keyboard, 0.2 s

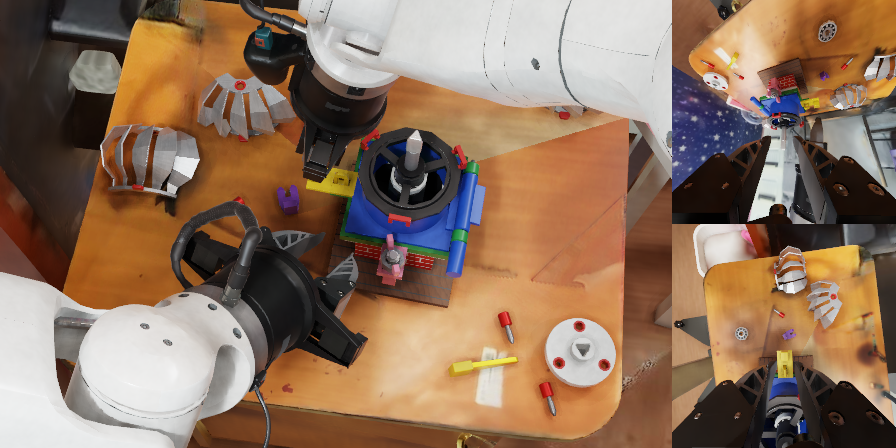R -10 762 396, -19 98 1, 25 4 97, 23. L -4 694 270, 43 65 63, -83 1 55, 29. Camera 924, 0 92 39, 100 0 0

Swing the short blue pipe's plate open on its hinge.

R> f3 q1 x1
